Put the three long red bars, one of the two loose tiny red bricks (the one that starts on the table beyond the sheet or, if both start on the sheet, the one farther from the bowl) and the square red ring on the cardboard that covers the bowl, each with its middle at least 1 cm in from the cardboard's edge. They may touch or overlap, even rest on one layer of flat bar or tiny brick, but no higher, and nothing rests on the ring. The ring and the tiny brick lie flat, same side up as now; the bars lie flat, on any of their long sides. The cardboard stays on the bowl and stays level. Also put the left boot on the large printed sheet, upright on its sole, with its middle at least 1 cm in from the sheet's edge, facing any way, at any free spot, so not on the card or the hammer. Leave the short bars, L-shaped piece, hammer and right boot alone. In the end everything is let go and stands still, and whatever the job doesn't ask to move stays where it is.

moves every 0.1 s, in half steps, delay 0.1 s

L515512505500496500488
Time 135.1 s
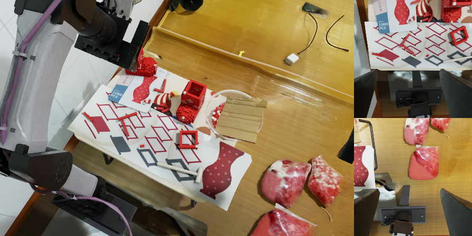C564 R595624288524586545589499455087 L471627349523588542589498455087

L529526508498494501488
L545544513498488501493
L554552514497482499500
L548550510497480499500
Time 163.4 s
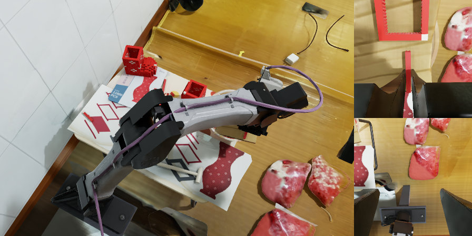C564 R595624288524586545589499455087 L558684334517588544593500464007

L501500502500500500514
L501502502500500500511
L501502502500500500509
hold
L503488501501500497500
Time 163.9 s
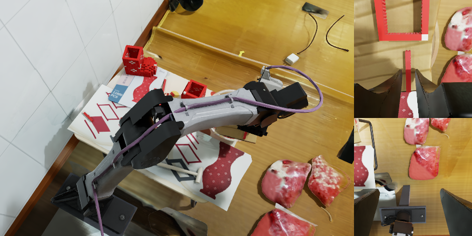C564 R595624288524586545589499455087 L558684334517588544593500464018

L503474501502500495500
L495442510504498488500
L490410519507496480500
L464380535509490473500
L439356549511486468500
L419376556509482473500
L414414550506482481500
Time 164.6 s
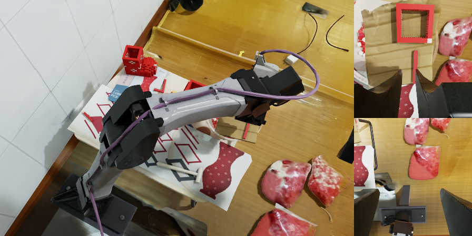C564 R595624288524586545589499455087 L553667341525583550595489470018

L416450538502486489500
L413472531499486492500
L410474528501486491500
L409468526500486489500
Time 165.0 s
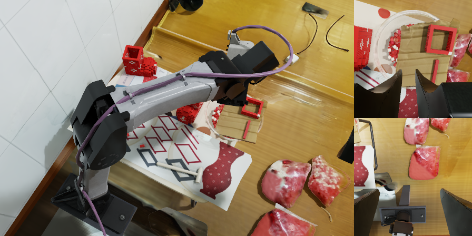C564 R595624288524586545589499455087 L540663348522581554597486480018

L410472521500486489505
L409478519501486491505
L408486516500488494500
L408494511498488494500
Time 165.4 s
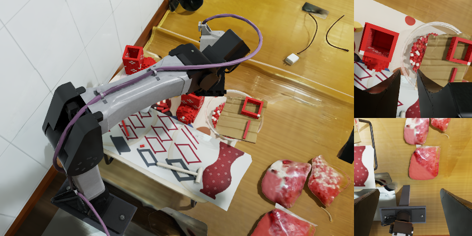C564 R595624288524586545589499455087 L526661353519580557598484491023

L407498507498488494500
L407502503498486494500
L408504498498486494500
L409508496498486494500
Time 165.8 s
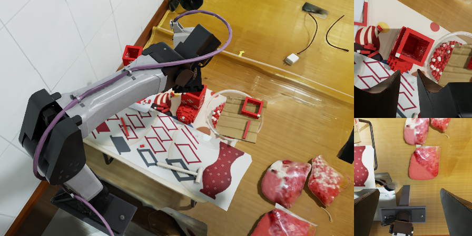C564 R595624288524586545589499455087 L511663356513580558599483501023

L410512493498486494500
L412518488498486494500
L415524485496486495500
L416526482496488495500
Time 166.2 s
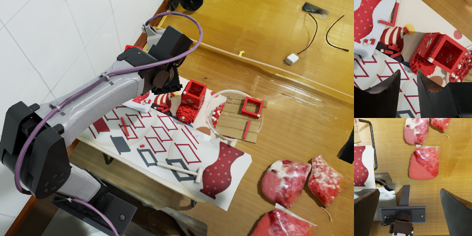C564 R595624288524586545589499455087 L496666357507581559598483513023

L419530477496486495500
L421534472494486496500
L425536471494486496500
L429540469492488496500
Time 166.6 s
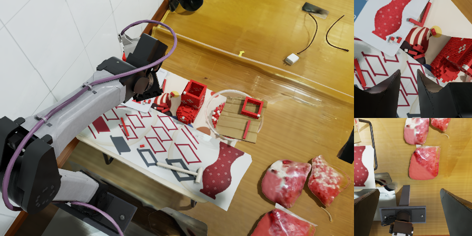C564 R595624288524586545589499455087 L483673355500582557596483524023

L429544465493488498500
L433546463493488498500
L457530471495494498500
L468532471492496496500
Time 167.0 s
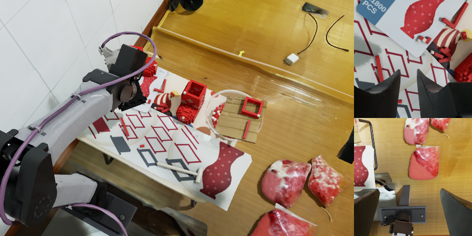C564 R595624288524586545589499455087 L471680351493585553593486534023

L474534471490496497500
L471538468489494498500
L474534471490496497500
L478530476492496496500
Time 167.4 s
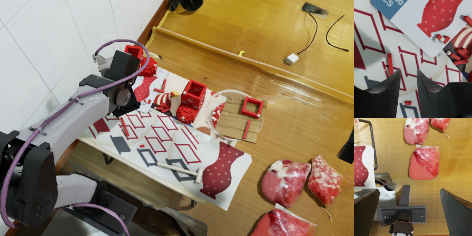C564 R595624288524586545589499455087 L467685348491587549592489538023

L485524478494498496500
L490522480492500496500
L495522481490502497500
L495524481490502497500
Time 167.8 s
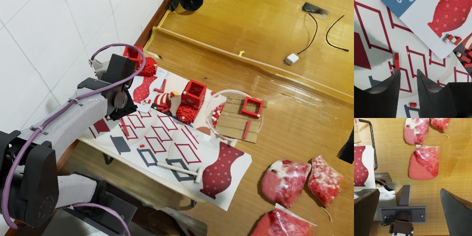C564 R595624288524586545589499455087 L465687347489588547591490540023

L494528479489502498500
L494528479489502500500
L495526481489502500500
L497522482491502499500
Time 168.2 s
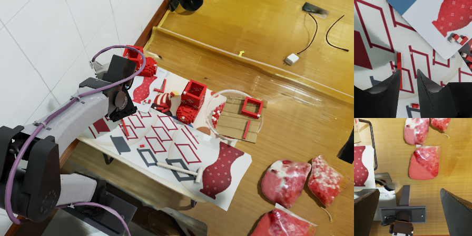C564 R595624288524586545589499455087 L465689346489589543591492540023

L497516482495502498500
L496512484
L496510484
L497508486
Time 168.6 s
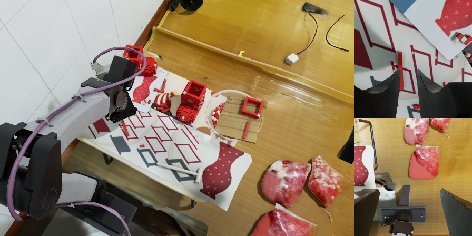C564 R595624288524586545589499455087 L465690346488590542591493540023

L497510486
L500506489
L502500495
L502494499
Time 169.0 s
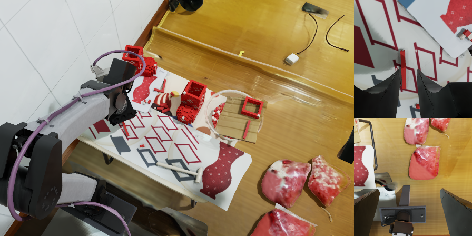C564 R595624288524586545589499455087 L464692344489591540591493540023

L500496500
hold
hold
hold
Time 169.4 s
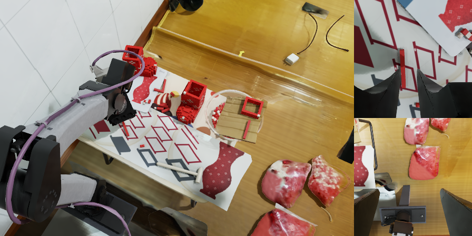C564 R595624288524586545589499455087 L464692344490591541591492540023

hold
L498510494494500502500
L498520488488500502500
L496532482484500504500
L494542479479500506500
L495538481481500505500
L494530485485500506500
